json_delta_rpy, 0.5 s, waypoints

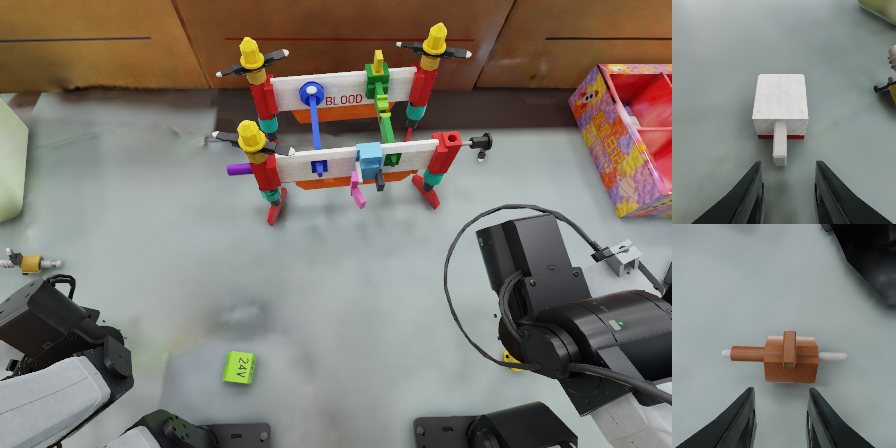R 170 -281 115, 30 -61 -74, -90 -43 -1, 33. L 153 450 38, 15 86 -49, 99 -17 1, 33. Camera 80 6 553, 43 -1 -90, -3 -100 0

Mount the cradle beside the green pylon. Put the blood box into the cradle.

{"right": {"position": {"x": -2.4, "y": -7.5, "z": -0.8}, "rotation": {"roll": -2.4, "pitch": -0.6, "yaw": -1.8}, "grip": 0.33}, "left": {"position": {"x": -0.6, "y": 0.3, "z": 0.2}, "rotation": {"roll": 0.1, "pitch": 0.1, "yaw": 0.2}}}
